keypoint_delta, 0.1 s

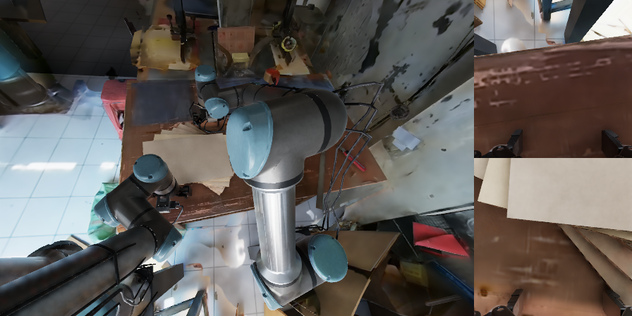R -64 754 561, 1 100 -1, -95 0 -30, 87. L -178 754 196, 0 100 2, -100 0 -7, 88. Camera 757, 9 89 46, 99 -10 0

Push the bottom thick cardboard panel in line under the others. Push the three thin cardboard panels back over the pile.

R479500485502500508500499489 L499500518500500498500500500
